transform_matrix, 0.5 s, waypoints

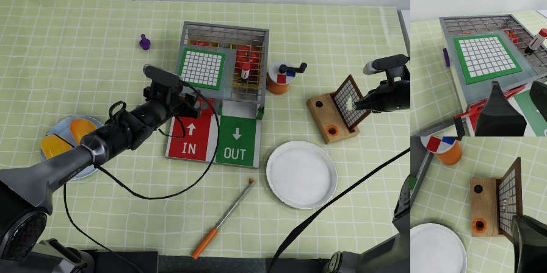R 396 -378 136, 37 18 -91, 31 -95 -6, 4. L 395 57 159, 72 -45 -53, -45 -88 14, 41. Camera -6 0 850, 38 2 -92, 4 -100 0
right matrix: 0.874 0.314 0.371 0.396 0.262 -0.947 0.185 -0.378 0.409 -0.064 -0.910 0.136; gripper: 0.004
left matrix: 0.533 -0.450 0.717 0.395 -0.142 -0.883 -0.448 0.057 0.834 0.137 -0.535 0.159; gripper: 0.041

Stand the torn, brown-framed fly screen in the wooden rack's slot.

right matrix: 0.876 0.318 0.363 0.396 0.262 -0.945 0.196 -0.378 0.405 -0.077 -0.911 0.126; gripper: 0.000
left matrix: 0.736 -0.360 0.574 0.337 -0.008 -0.851 -0.525 0.005 0.677 0.382 -0.629 0.139; gripper: 0.042
